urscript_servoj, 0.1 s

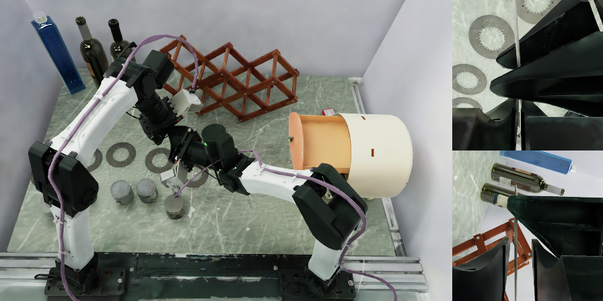R joints 47 102 59 29 -18 -105, 351 99 206, 41 88 -25, -5 29 95, 20. L joints -27 113 116 -83 12 35, 335 126 198, 6 -28 -96, -88 -46 8, 2. Camera -150 -23 944, 52 -3 -85, 0 -100 4
servoj([0.8248, 1.7859, 1.0246, 0.4992, -0.3082, -1.8280]) # right
rq_move(196) # right
servoj([-0.4632, 1.9732, 2.0275, -1.4459, 0.2149, 0.6049]) # left
rq_move(249) # left

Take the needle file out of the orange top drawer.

servoj([0.8276, 1.7881, 1.0206, 0.4964, -0.3038, -1.8280]) # right
rq_move(195) # right
servoj([-0.4730, 1.9572, 2.0067, -1.4401, 0.2044, 0.9033]) # left
rq_move(255) # left
